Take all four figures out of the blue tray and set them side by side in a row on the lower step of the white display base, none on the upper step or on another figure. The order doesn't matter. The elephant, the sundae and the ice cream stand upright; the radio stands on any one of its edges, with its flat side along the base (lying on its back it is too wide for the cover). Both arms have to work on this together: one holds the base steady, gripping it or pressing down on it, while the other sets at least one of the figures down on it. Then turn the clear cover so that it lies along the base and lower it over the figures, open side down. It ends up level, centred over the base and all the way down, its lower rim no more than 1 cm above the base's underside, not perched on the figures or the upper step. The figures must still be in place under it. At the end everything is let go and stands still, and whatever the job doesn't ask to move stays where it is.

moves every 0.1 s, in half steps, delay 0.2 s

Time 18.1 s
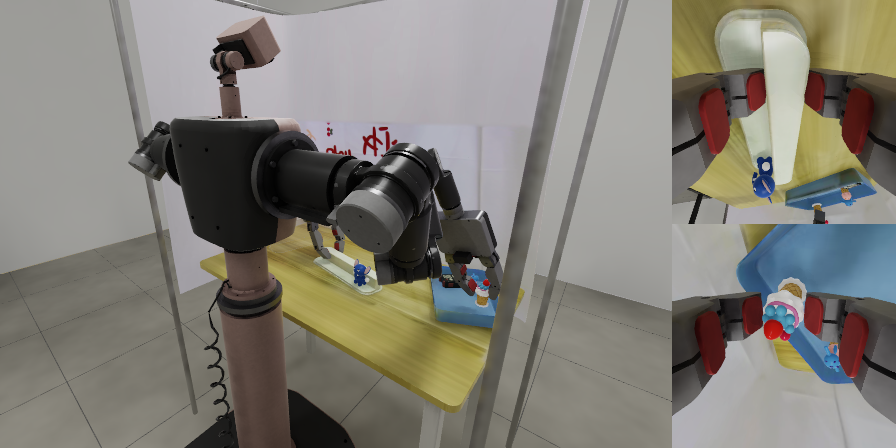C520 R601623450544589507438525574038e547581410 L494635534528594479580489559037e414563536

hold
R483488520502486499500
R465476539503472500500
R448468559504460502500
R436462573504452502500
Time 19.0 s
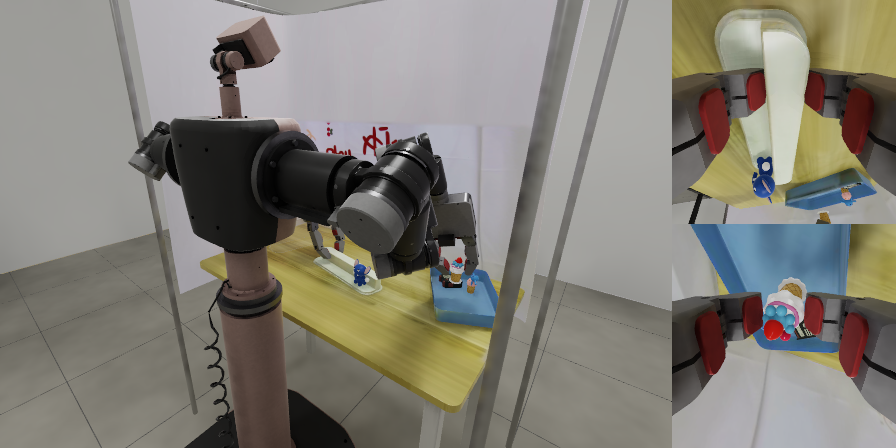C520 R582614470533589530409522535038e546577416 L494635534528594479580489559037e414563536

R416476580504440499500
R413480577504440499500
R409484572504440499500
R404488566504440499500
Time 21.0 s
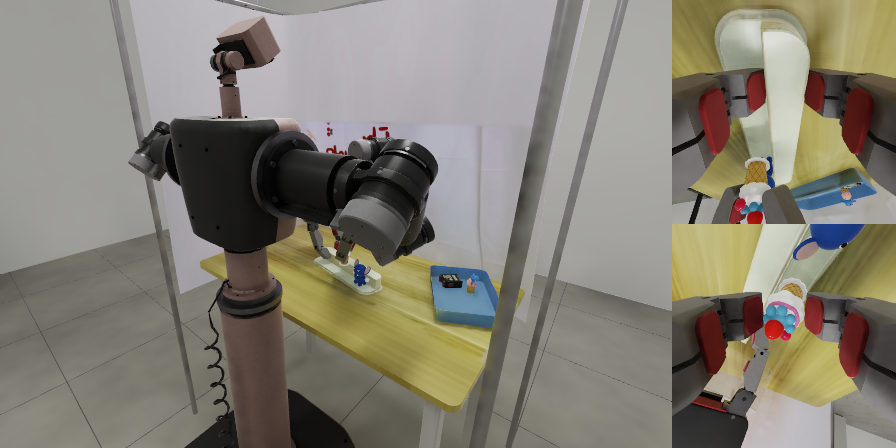C520 R505621504474589536457523413038e544569424 L494635534528594479580490559037e414563536

R497540500496498501500
R500548500
R500546500
R503534500
R503520500
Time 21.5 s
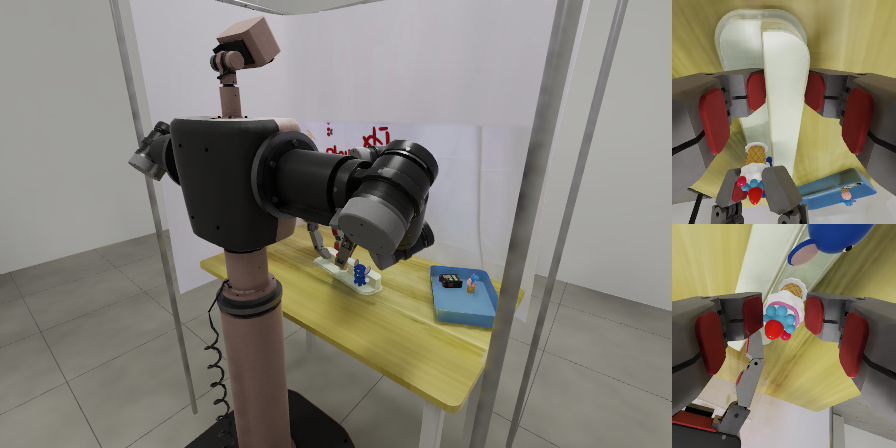C520 R504629504473590535458521412038e543571422 L494635534528594479580490559037e414563536

R503508500
hold
hold
hold
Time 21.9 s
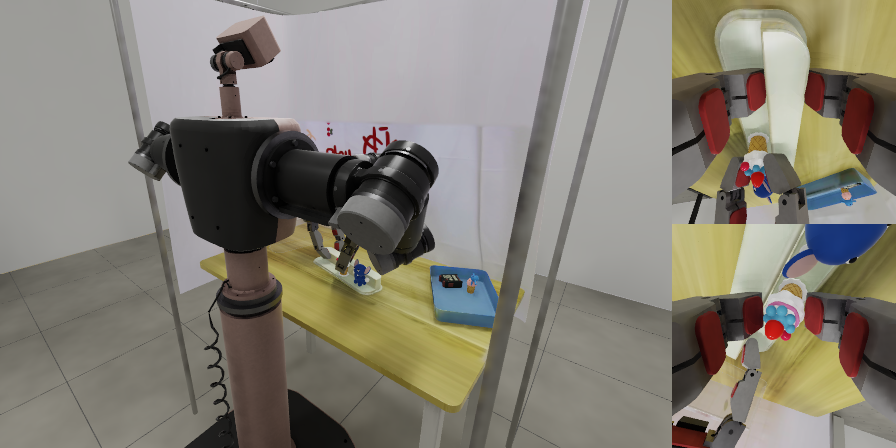C520 R505631504473590535458521412038e543572421 L494635534528594479580490559037e414563536

R501498504500500500536
R504498507500500500536
R501498504500500500515
R501500502
hold
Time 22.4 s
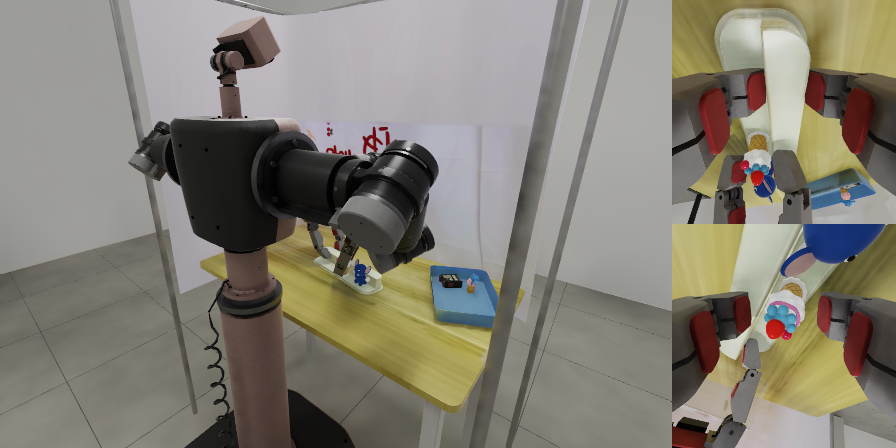C520 R505631505473590535458521412071e543572421 L494635534528594480579489560037e414563536

hold
R506474492
R511448485
R516432482500498497500
R519428476501496494500
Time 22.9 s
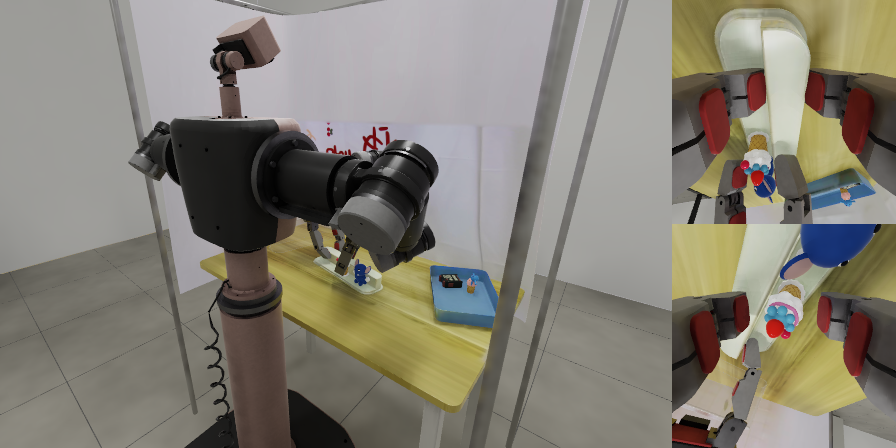C520 R507625502473590534458521412072e545568423 L494635534528594480580489560037e414563536

R544442459494482474500
R564460439485468453500e510412541
R574472436481464443510e498412538
R581480435482464440509
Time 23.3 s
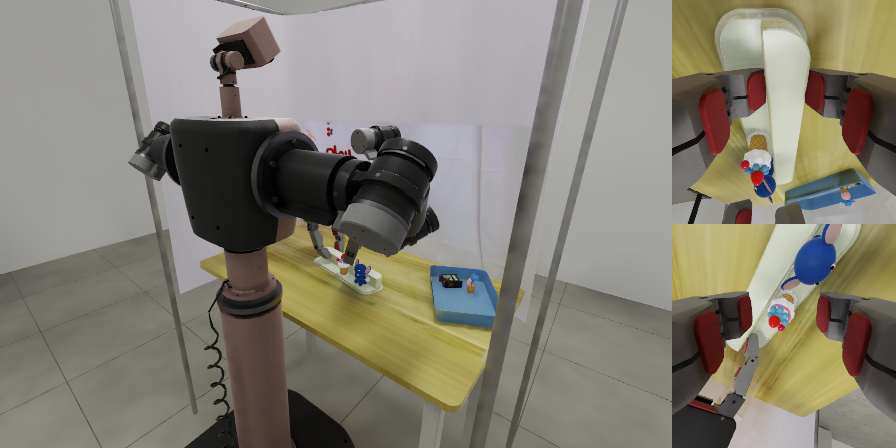C520 R516615493487596526473522406073e546559428 L494635534528594480580489560037e414563536

R590486439482466440508
R598492445484468440505
R604500463486476449507 Le494498508
R609506478488482458505 Le495498509
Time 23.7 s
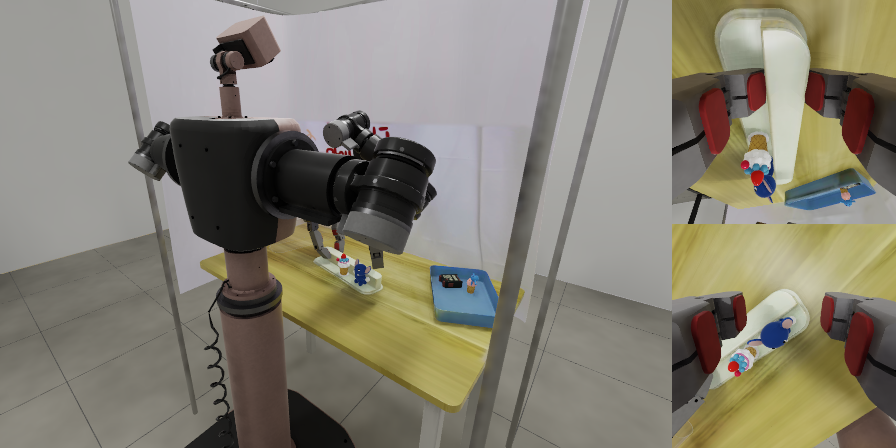C520 R536611480526595514506513401086e543550432 L494635534528594480580489560037e414563536

R603518496491494471507
R601524512493504479505
R609524529497510487511
R604526538499514493509
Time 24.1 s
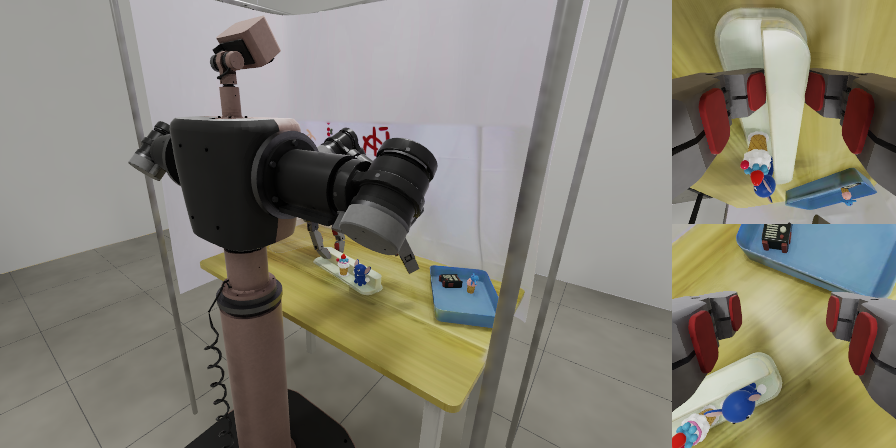C520 R558614480548587510516503401096e539557432 L494635534528594479580489559037e414562537

R590526537499516498500e508482504
R576524536498514501500e492480509
R551522528498512501500
R539516519500508500500
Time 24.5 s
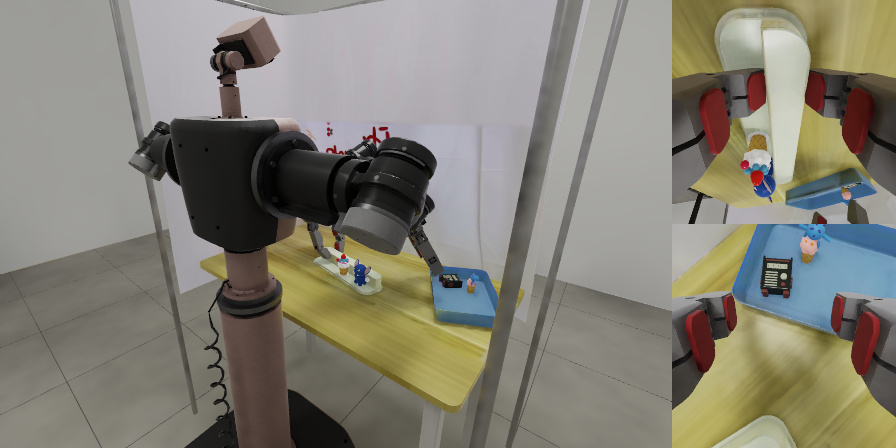C520 R577620488550586504506502400105e543554431 L494635534528594479580489559037e414562537

R519508510
R504500502
hold
hold
